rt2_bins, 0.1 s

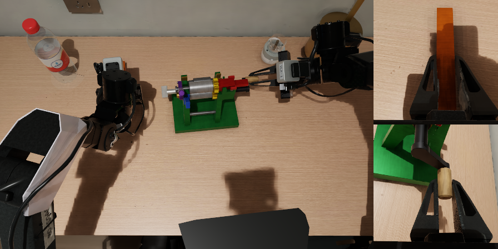R 429 -146 95, 23 86 -46, 90 -2 43, 15. L 494 183 28, 81 4 -58, 3 -100 -3, 20. Camera 100 56 683, 37 -4 -93, -12 -99 0

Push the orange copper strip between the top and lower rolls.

0 128 128 128 128 128 128 227 117 126 132 128 128 129 204
